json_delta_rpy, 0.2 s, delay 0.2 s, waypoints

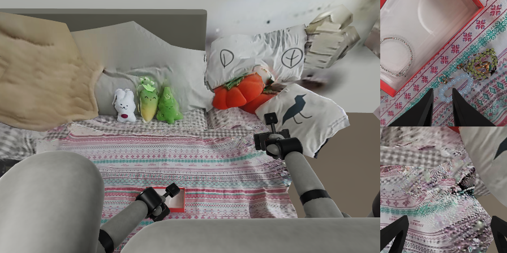R 591 -280 280, 74 -14 -66, 2 -98 22, 89. L 343 182 111, 15 -5 -99, -72 -69 -7, 21. Base. Camera 65 58 901, 69 0 -72, -1 -100 0

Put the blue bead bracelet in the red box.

{"right": {"position": {"x": 0.1, "y": 0.0, "z": 0.1}}, "left": {"position": {"x": -26.4, "y": 1.3, "z": -14.2}, "rotation": {"roll": 2.1, "pitch": 3.4, "yaw": -15.7}, "grip": 0.24}, "base": {"forward": -0.3, "left": 0.0, "turn_left": 0.0}}
